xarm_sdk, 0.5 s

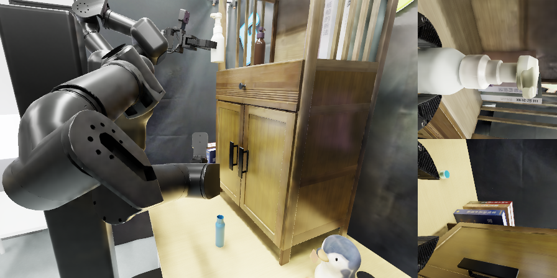R 231 -81 312, 37 85 -37, 92 -40 1, 72. L 379 117 800, 72 -67 -18, -67 -74 2, 57. Camera -26 -759 644, 37 89 -27, 92 -39 0
right.set_servo_cartesian([230.8, -80.8, 311.7, 178.9, -68.3, 67.6])
right.set_gripper_position(581)
left.set_servo_cartesian([378.8, 117.2, 800.2, 173.8, -79.4, -36.3])
left.set_gripper_position(463)

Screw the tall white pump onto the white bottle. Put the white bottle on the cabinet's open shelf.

right.set_servo_cartesian([230.8, -80.7, 311.8, 178.6, -68.3, 67.8])
left.set_servo_cartesian([445.6, 93.2, 795.1, 174.8, -79.2, -27.7])
left.set_gripper_position(131)
